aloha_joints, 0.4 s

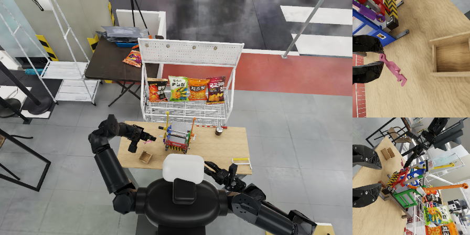R joints -110 -116 167 -135 -53 -12 10, 275 -157 189, 64 71 -30, 62 -70 -35, 32. L joints 67 149 19 -92 -50 -4 13, 493 183 82, 25 -46 -85, 51 81 -29, 19. Camera -125 42 1408, 52 -1 -85, 2 -100 3
[1.168, 2.597, 0.340, -1.611, -0.873, -0.065, 0.228, 0.21, -1.925, -2.017, 2.909, -2.350, -0.921, -0.209, 0.175, 0.34]

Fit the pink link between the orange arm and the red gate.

[1.108, 2.531, 0.371, -1.736, -0.752, -0.128, 0.230, 0.00, -2.137, -2.056, 3.093, -2.276, -1.063, -0.186, 0.312, 0.35]
